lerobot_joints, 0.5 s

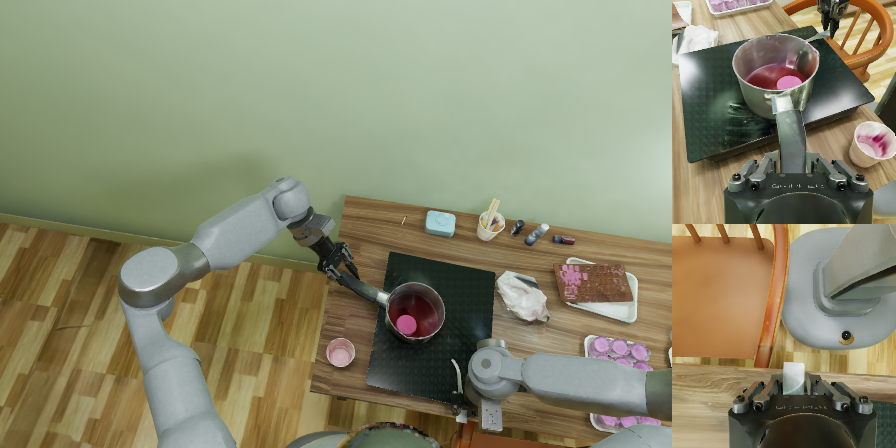R joints -139 -32 61 132 -26 15 -54, 189 -245 71, -15 0 -99, 3 100 0, 26. L joints -14 -54 72 -69 -40 -5 72, 472 35 150, -31 -57 -76, -88 48 0, 33. Camera 33 54 1288, 47 3 -88, 9 -100 1
{"right_j1.pos": -139.2, "right_j2.pos": -32.4, "right_j3.pos": 61.5, "right_j4.pos": 132.3, "right_j5.pos": -26.1, "right_j6.pos": 14.6, "right_j7.pos": -53.9, "right_grip.pos": 26, "left_j1.pos": -14.3, "left_j2.pos": -54.4, "left_j3.pos": 71.9, "left_j4.pos": -69.1, "left_j5.pos": -39.6, "left_j6.pos": -4.5, "left_j7.pos": 72.0, "left_grip.pos": 32}

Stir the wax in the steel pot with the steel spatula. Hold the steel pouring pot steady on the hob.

{"right_j1.pos": -128.9, "right_j2.pos": -30.5, "right_j3.pos": 64.2, "right_j4.pos": 133.3, "right_j5.pos": -15.2, "right_j6.pos": 21.6, "right_j7.pos": -59.6, "right_grip.pos": 19, "left_j1.pos": -15.8, "left_j2.pos": -54.7, "left_j3.pos": 74.4, "left_j4.pos": -69.3, "left_j5.pos": -41.1, "left_j6.pos": -4.9, "left_j7.pos": 71.0, "left_grip.pos": 23}
